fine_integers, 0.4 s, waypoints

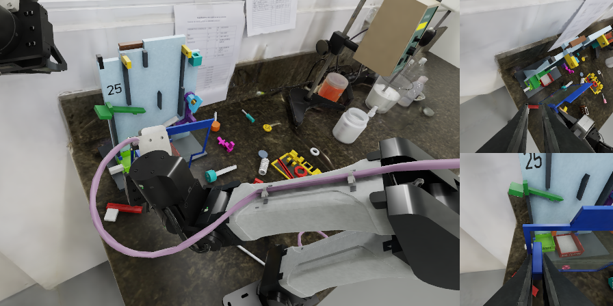R 304 -46 168, 92 14 -36, 12 -99 -7, 10. L 384 57 341, 46 -43 -78, -32 -90 30, 17. Camera -34 6 597, 54 -41 -74, -41 -89 20
30437,-4573,16764,-24933,-887,-16907,996,38404,5676,34088,26195,-3250,7599,1677

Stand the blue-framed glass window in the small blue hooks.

33656,-3680,19755,-22176,-1885,-19711,0,38419,5768,34104,26233,-3301,7649,1616
